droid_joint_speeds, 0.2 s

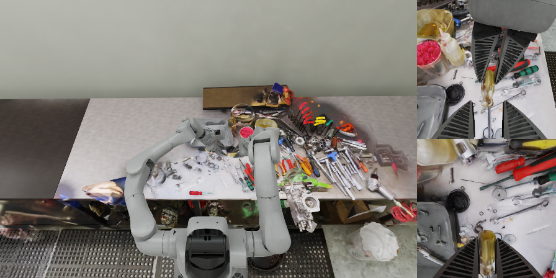R joints 81 11 160 -97 -72 -40 -31, 560 -157 169, 17 34 -92, -98 -4 -19, 25. L joints -27 28 73 -88 -31 56 -57, 557 -84 210, 4 -53 -85, -100 -8 0, 44. Camera -126 -15 1429, 53 2 -84, 1 -100 -2

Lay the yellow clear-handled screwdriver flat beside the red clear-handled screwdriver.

[0.00, 0.00, 0.00, 0.01, 0.01, 0.00, -0.01, 1.00, -0.01, 0.00, 0.01, 0.01, -0.01, -0.01, 0.00, 0.62]
